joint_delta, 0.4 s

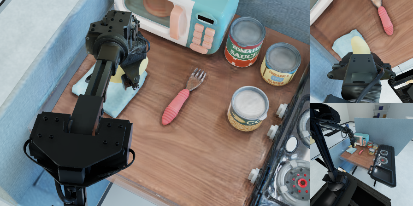R joints 22 19 6 1 61 58, 336 136 85, 1 2 -100, -59 -81 -2, 34. Camera -16 -117 887, 37 20 -91, 48 -88 0

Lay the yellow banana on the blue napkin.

R552603476498427545493
